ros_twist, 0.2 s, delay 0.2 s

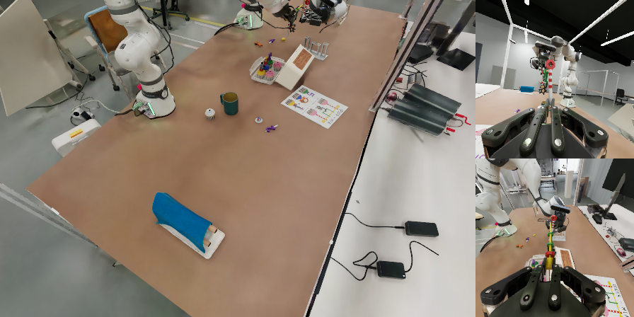R 473 -64 366, 7 77 -63, 100 -9 0, 17. L 484 129 284, -35 -93 14, -91 37 17, 7. Camera 861 -1148 858, -32 50 -81, 86 50 -3

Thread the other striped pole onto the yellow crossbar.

right_twist: {linear: {x: 0.000, y: 0.000, z: 0.000}, angular: {x: 0.00, y: 0.00, z: 0.00}}
right_gripper: {position: 0.000}
left_twist: {linear: {x: -0.001, y: -0.021, z: 0.002}, angular: {x: -0.15, y: -0.25, z: -0.02}}
left_gripper: {position: 0.000}
